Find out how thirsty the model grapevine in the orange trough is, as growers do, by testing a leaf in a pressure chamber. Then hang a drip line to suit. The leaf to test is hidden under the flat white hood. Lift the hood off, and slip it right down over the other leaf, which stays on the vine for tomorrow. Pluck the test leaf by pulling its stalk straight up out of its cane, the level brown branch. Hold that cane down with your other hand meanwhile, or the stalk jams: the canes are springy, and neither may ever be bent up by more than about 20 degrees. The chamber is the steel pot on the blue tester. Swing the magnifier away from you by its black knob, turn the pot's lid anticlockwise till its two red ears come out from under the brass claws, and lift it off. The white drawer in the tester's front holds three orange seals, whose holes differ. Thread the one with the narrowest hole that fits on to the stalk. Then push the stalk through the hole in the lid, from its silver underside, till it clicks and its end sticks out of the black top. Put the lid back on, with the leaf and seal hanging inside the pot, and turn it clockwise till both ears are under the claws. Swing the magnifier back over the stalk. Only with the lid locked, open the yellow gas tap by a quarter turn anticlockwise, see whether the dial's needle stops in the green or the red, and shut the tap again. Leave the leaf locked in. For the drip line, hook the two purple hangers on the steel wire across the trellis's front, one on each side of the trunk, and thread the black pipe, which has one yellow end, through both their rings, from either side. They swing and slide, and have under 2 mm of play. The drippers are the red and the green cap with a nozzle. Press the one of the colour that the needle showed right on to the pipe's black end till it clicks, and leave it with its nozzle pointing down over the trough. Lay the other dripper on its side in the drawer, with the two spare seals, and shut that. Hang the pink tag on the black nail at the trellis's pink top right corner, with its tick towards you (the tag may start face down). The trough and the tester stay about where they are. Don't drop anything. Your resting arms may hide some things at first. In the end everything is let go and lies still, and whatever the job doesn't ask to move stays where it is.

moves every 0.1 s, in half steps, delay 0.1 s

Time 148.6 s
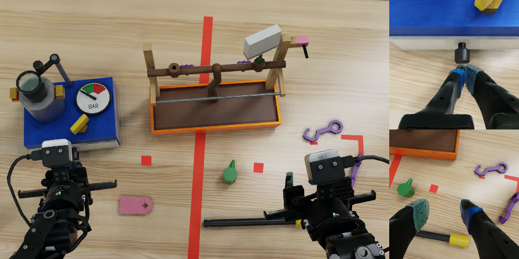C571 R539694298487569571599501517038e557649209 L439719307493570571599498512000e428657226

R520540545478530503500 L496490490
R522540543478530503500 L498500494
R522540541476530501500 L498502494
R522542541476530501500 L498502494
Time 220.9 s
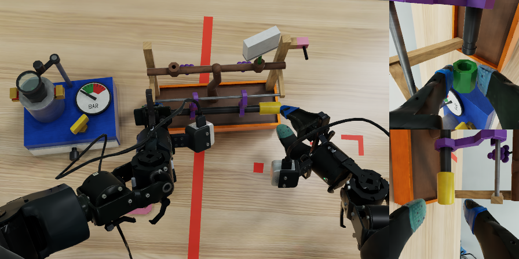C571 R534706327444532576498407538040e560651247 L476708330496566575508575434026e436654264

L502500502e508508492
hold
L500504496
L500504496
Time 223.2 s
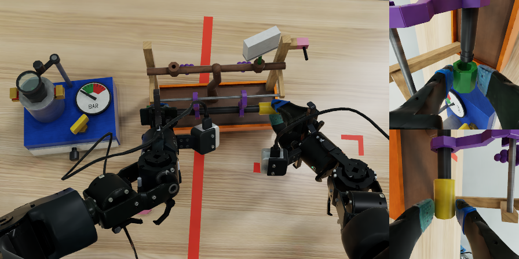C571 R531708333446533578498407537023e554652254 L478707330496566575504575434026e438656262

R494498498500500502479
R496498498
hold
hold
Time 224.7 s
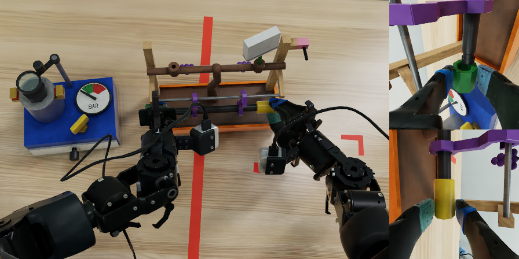C571 R530708333446532578498407537023e554652254 L478706330496563578505578438026e438656262

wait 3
R502500500500502498490 L498506502
R504502498 L498512502500502500490
R502500496502502498490 L496514502
R504502498 L498508500
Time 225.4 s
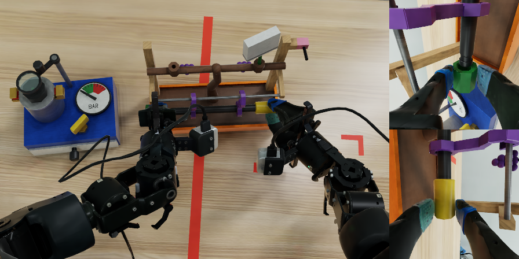C571 R529708333446532578499407537023e554653253 L478707330497562578504578438026e438656261

hold
hold
hold
hold
hold
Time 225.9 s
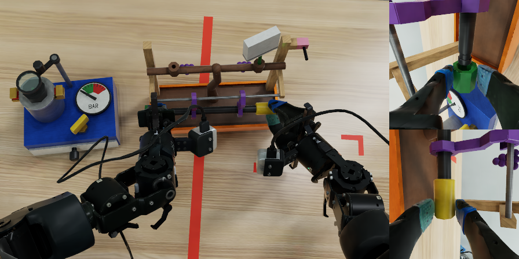C571 R529708332447532579499407537023e554653253 L477707330496562578504578438026e438656261

hold
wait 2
L504496502498502500490
L508492504498502502490
L510492506
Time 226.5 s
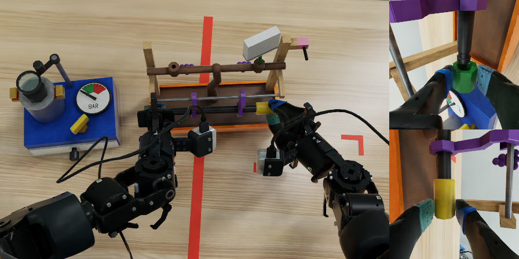C571 R529708333447532579498407536023e554653253 L477708330496563578503578437026e438656261

L510494506
L516492507
L516494505
L516494505
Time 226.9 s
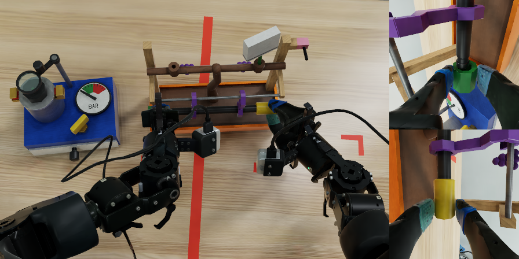C571 R530708333447532579498407536023e554653253 L479708330496563577503577437026e439656262

L518496505
L518496505
L516496505
L516496505
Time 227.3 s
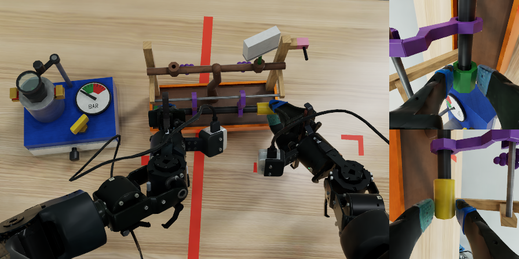C571 R530708332447532579498407536023e554653253 L482708330496564577503577437026e442657262

L514496505e516504497
L506496504e510504496
L506494504
L506498500
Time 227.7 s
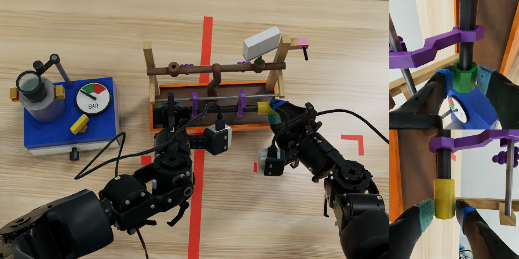C571 R530708333448532579498407536023e554653253 L483707331495563578502578437026e444657262

L506498502
L506498500
L506498500
L504498500
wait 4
L504500500
L506500500
L498502498
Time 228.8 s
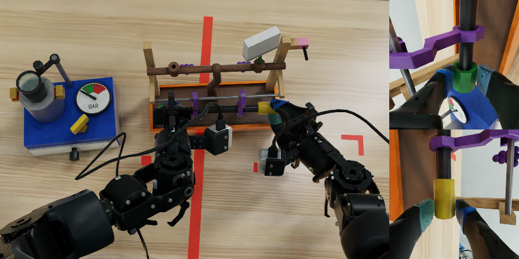C571 R530708333448532579498407536023e555653253 L484707331495563577502577437026e444657262

L486504499
L486502499500500500514
L490500500500498500510
L492500500500498500507
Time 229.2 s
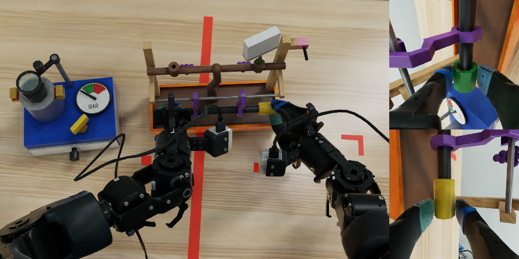C571 R531708332448532579497407536023e555652253 L484707330497563577502577437032e443657262

L488502501
L490504500
L488504501
L491488480
L494472460500498504500
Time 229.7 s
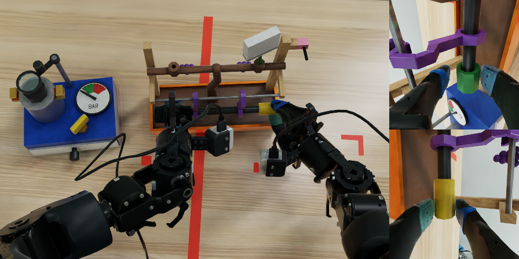C571 R531708332447532579497407536023e555652253 L484706330497563578503578437036e443657261

R502500500486500499490 L498474454498494498500
R502500498474498497490 L498480460498490490500
R500498496484498497517 L490498464495482482540
R504500498496500496517 L482510467495474478540
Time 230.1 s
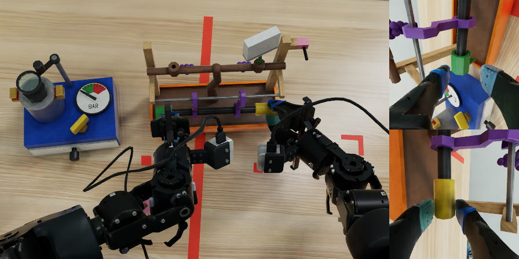C571 R530708332447540575497411546024e557651252 L483702322495564577510577437043e440658257

R509492486500498498513 L478516467493472476526
R521488473 L480518467491474476507
R530486466 L480516469493472476500
R524484465 L482516467493472476500
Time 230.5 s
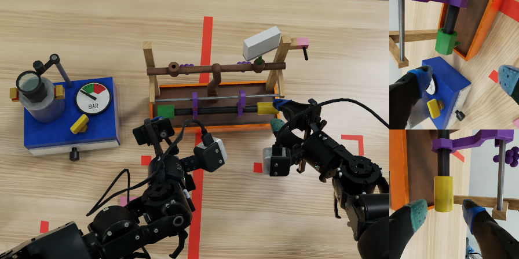C571 R532706329447541574496412547038e561650249 L480705315493568573535570438076e438660251

R515490479 L482516467493474476500
R508498492 L482514467493474476500
L482516467493472476500
L482516469493472476500
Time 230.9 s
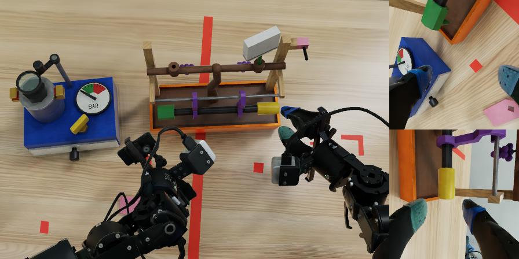C571 R534704326447542574496412547038e565648245 L477708309492573567559558444076e437661245

L482516467493474476500
L482514467493474476500e498502454
L484514467493472474500e502502452
L486516467493472474500
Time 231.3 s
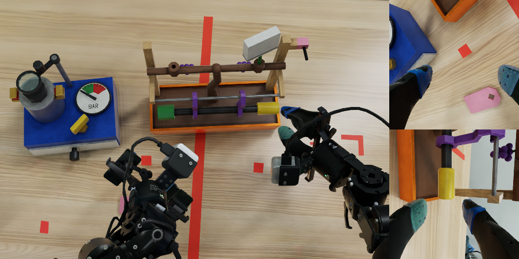C571 R534704326447542574496412547038e565648245 L473711302492578562577544455076e436661237

L490514466495474474500
L488514467493472474500
L486514467493472474500
L484514469495474476500e515494445
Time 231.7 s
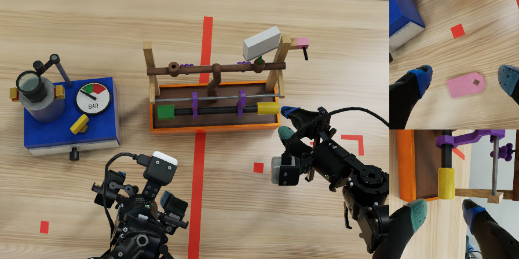C571 R534704326447542574496412547038e565648245 L471714295495582557592526470076e436661229

L489510479495484486500e522496455
L493510478493486486500
L493506482497484484500
L491508478495484486500
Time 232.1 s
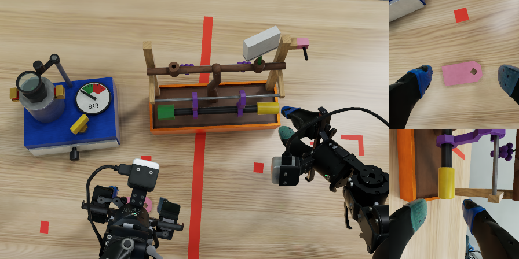C571 R534704326447542574496412547038e565648245 L469716291498584554597514482076e438660222

L495506486496490492500e517496477
L498504492498492492500e519496479
L497504488498490490500
L493506486498490490500
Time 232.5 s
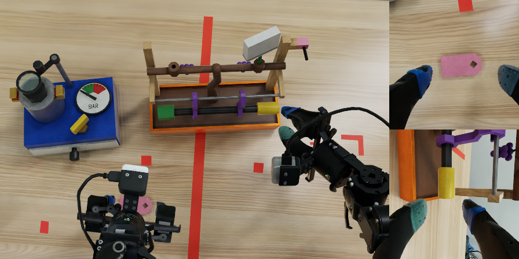C571 R534704326447542574496412547038e565648245 L468717288500585552599506490076e440659217

L497506486498490490500
L497506486498490490500
L500504492498494492500
hold
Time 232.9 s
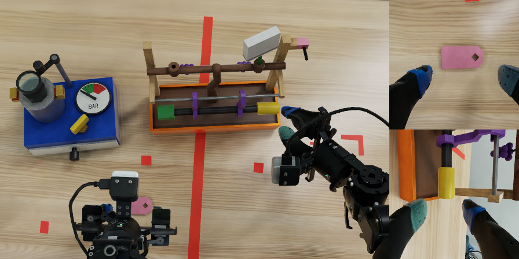C571 R534704326447542574496412547038e565648245 L467719286502586551600500497076e441658215

hold
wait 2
L503518512
L505536524
L501540526
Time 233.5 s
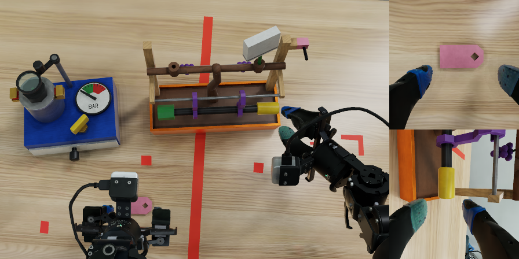C571 R534704326447542574496412547038e565648245 L467721286503586550600498497076e441658215

L499532522
L497518512500500502460
L498506506500500502460
L500502504502500500460
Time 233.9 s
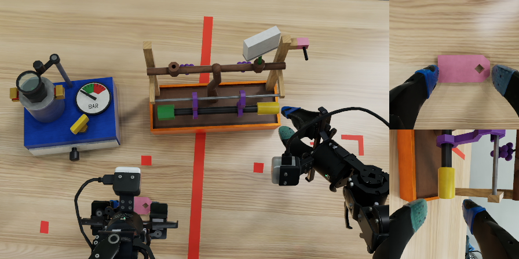C571 R534704326447542574496412547038e565648245 L467726289502586550600499498061e443660219

L500502504502500500460
L498502502500500500460
L498502500500500500460
R493492488497500514509 L498472500
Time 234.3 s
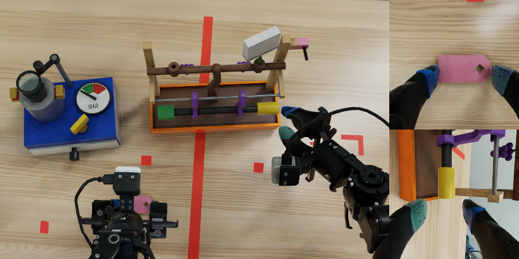C571 R534704326447542574496412547038e565648244 L467726290502586551600499498060e443660219

R491484476491500528509 L496444498498500500490
R491482470488500535505 L517434511500508490490
R491480472488500535500 L533444514497516482490
R489480473488500533500 L545450520495522476490
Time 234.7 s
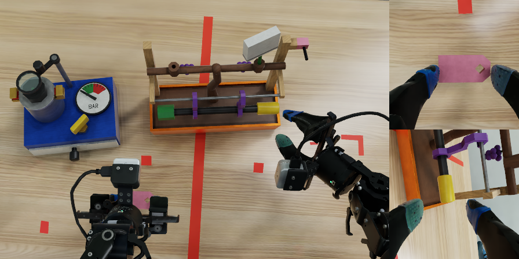C571 R533701321440535572513416552046e566648242 L470717290509587548600493495060e441660219

R489480473488500533500 L547450528497524474490
R489480473490500535500 L547454528497522474490
R489482473490502535500 L549456524497522474490
R491484470488502533500 L551458522495524474490
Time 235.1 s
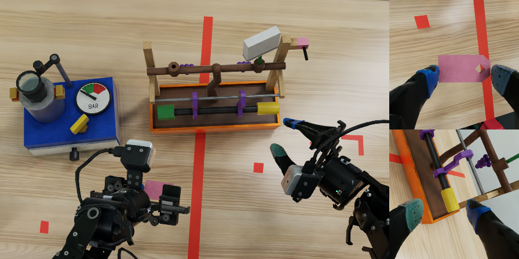C571 R530697316433525569533426559046e567648239 L481709293533586539594473480060e440661225

R489482471488500533500 L551458522495524474490
R491480472490500535500 L551460522495522474490
R491478472490500535500 L549464520493522474490
R487482473488502535500 L553462517493522472490
